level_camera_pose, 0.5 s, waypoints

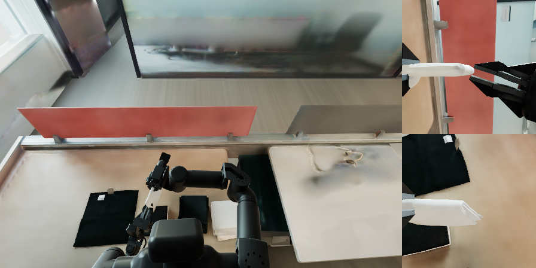R -229 987 436, -30 95 7, 93 31 -22, 13. L -254 1080 373, 23 0 97, 97 0 -23, 10. Camera 1277, 1 78 63, 100 -2 0
R443747359470595507593531478013 L436770343523500597597500477010

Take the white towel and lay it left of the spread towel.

R443747359470595507593531478036 L437770343523500597597500477000
